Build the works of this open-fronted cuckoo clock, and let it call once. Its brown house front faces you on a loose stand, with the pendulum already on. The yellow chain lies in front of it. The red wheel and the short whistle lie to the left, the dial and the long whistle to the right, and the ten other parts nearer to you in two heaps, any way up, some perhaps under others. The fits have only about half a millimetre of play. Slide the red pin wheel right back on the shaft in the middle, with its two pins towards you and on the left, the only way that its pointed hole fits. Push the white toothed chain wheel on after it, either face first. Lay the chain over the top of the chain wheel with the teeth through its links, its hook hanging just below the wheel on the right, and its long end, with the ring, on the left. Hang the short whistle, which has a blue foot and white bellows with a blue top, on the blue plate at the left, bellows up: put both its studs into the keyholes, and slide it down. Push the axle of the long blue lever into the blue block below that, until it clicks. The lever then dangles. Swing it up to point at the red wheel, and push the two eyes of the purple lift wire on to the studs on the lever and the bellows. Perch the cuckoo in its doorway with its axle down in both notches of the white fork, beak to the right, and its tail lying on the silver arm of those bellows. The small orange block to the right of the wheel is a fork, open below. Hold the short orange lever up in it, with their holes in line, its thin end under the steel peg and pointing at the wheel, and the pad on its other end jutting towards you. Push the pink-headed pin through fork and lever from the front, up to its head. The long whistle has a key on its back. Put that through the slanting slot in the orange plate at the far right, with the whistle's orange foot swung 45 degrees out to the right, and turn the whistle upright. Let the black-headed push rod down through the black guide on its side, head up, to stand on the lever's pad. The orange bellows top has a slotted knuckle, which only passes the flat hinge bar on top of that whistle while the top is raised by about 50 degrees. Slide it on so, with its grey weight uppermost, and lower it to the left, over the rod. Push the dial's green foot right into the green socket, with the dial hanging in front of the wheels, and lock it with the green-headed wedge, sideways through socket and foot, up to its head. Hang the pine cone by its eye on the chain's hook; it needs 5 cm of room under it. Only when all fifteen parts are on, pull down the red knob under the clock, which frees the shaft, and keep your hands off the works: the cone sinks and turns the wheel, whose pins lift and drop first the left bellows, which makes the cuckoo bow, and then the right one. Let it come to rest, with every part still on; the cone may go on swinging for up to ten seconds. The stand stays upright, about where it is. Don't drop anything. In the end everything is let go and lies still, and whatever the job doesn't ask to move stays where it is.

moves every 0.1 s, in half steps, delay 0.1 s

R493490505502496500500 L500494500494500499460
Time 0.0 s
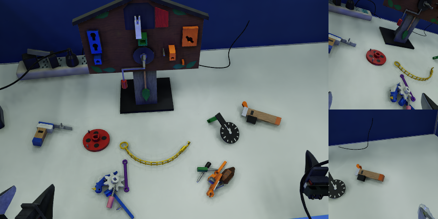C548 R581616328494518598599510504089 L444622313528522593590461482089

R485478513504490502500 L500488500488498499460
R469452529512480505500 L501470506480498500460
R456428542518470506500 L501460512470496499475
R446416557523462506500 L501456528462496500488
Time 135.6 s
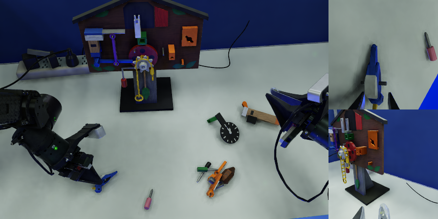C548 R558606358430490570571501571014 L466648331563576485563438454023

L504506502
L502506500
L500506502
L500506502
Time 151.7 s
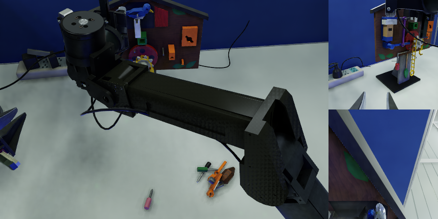C548 R478579388521499598501400499007 L433607344555491583584499445020

R502510498
R500510500
R500504500
R502500500
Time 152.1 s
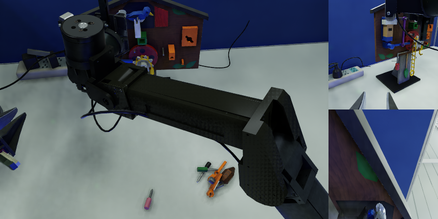C548 R478581388521500598500400500007 L433607344555491583584499445020

R502500500
R502502500
R502504500
R502504500
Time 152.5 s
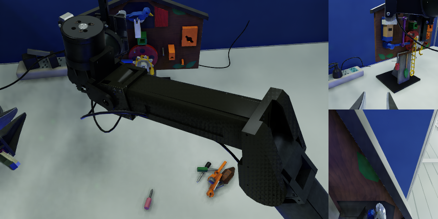C548 R478581388521500598501400499007 L433607344555491583584499445020

R502508500
R502508500
R502510500
R502508500
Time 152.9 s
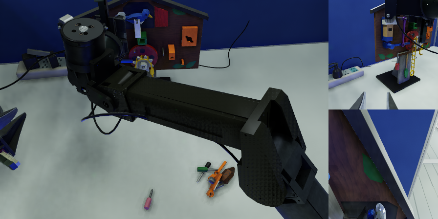C548 R478582388520500598501400499007 L433607344555491583584499445020

R504508500
R504506500
R504504500
hold
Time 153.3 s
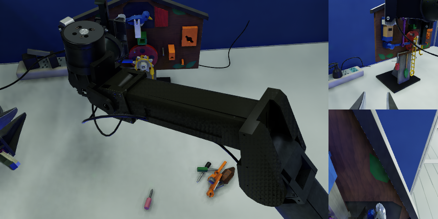C548 R478583388520500598501400499007 L433607344555491583584499445020

hold
hold
hold
R502502500500500500514
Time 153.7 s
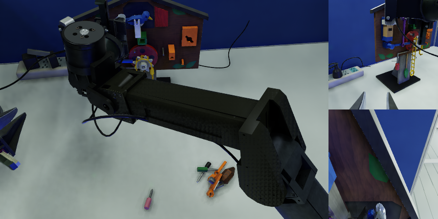C548 R478583388520499598501400499007 L433607344555491583584499445020

R500500500500500500505
hold
R498494502
R498494502
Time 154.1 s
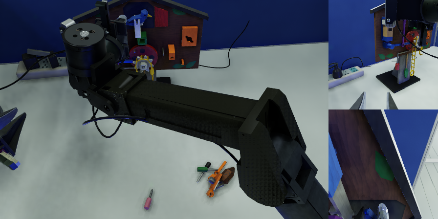C548 R478584387521500598501400500012 L433607344555491583584499445020

R498494502
hold
hold
hold
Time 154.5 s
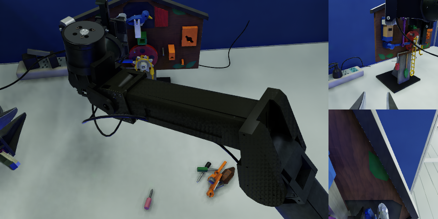C548 R478583387521499598501400499012 L433607344555491583584499445020

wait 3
R498500496
R497500494
R496502481
R493500469
R496496463498496504500
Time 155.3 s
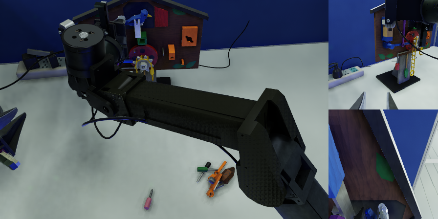C548 R477585386521500598500400500011 L433607344555491583584499445020

R499488466497492508500
R514498481492484515500
R522514496486478521500
R538538500471476529500
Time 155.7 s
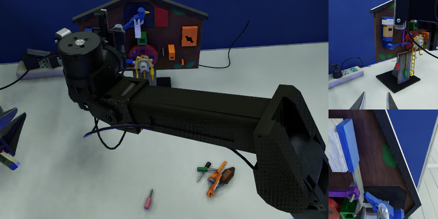C548 R478586380510507599506400506011 L433607344555491583584499445020

R556556500460478534500
R568572483452486539500
R573582469446492541500
R577586456444502539500
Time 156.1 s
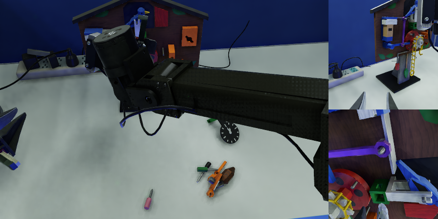C548 R491598379496537593526411536011 L433607344555491583584499445020

R578586448442510538500
R578582444444518537500
R578580440444524535500
R577574435445528531500
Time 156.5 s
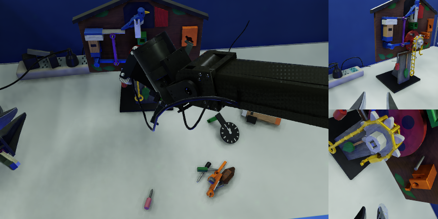C548 R506612369492566574549438561011 L433607344555491583584499445020

R576568429445530529500
R572560423447536525500
R571556419449538523500
R567548412450540521500
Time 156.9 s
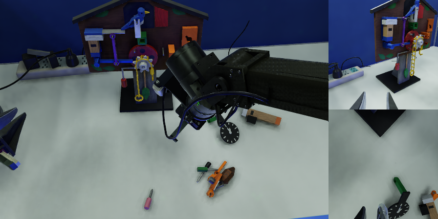C548 R520623357492586550571470564011 L433607344555491583584499445020

R565542410450542519500
R555532415454540515500
R548526422459538510500
R536518441471528505500
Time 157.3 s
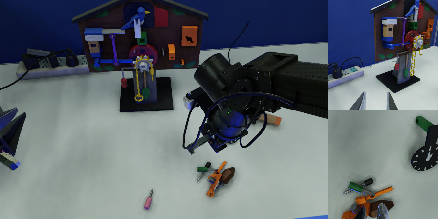C548 R531629343493596525588494547011 L433607344555491583584499445020

R527512456479520504500
R514506477490510501500
R509502489494504499500
R505502492
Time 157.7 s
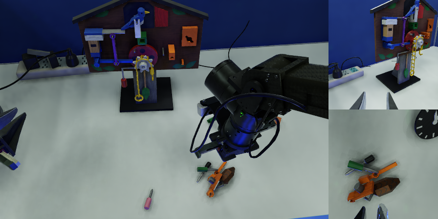C548 R534630339492598518592500540011 L433607344555491583584499445020

R505502494
R505502494
R505502494
R504502496
R504500498
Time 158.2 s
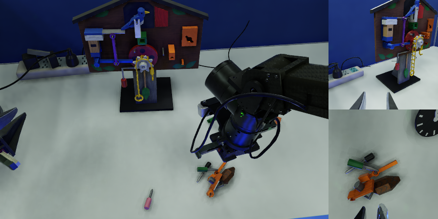C548 R534630338493598517592500539011 L433607344555491583584499445020

R502500498
hold
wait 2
R502502502500506500500
R502504504498512502500
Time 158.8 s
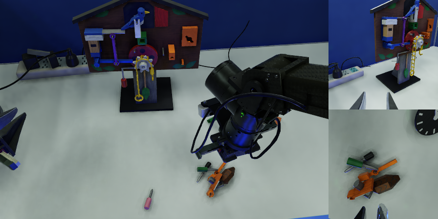C548 R535630338493598517592500539011 L433607344555491583584499445020

R501506506494528503500
R501510510492540503500
R499514514488554503500
R500514516487562505500
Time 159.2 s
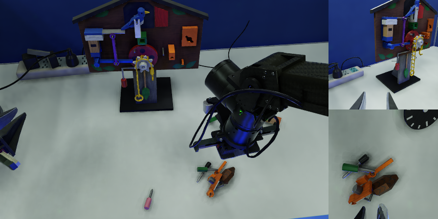C548 R535632340495599514598502517011 L433607344555491583584499445020

R502516516487566505500
R503516514486566503500
R501518514486568503500
R503518512488568501500
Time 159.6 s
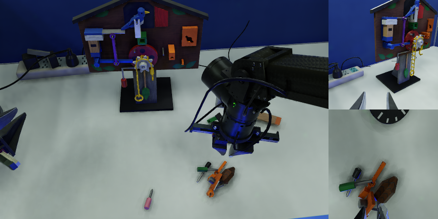C548 R536635343499600507597503476011 L433607344555491583584499445020

R503516512490562499500
R503514510490554499500
R503512508492540499500
R504508504494528499500
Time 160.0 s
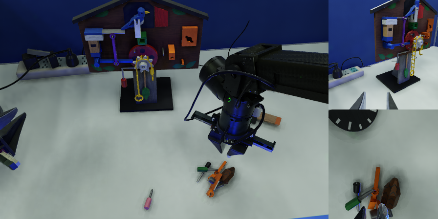C548 R537638345501600502583501445011 L433607344555491583584499445020

R500504502496514500500
R500502500498506500500
hold
hold
